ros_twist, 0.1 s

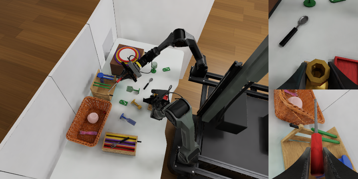R 485 -41 148, 57 78 -26, 66 -25 70, 15. L 239 -27 74, 17 -80 -58, -98 -20 0, 28. Camera 206 568 1107, 15 -50 -85, -96 -29 0

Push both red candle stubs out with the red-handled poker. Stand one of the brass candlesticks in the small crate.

right_twist: {linear: {x: 0.000, y: 0.000, z: 0.000}, angular: {x: 0.00, y: 0.00, z: 0.00}}
right_gripper: {position: 0.000}
left_twist: {linear: {x: 0.000, y: 0.000, z: 0.000}, angular: {x: 0.00, y: 0.00, z: 0.00}}
left_gripper: {position: 0.000}
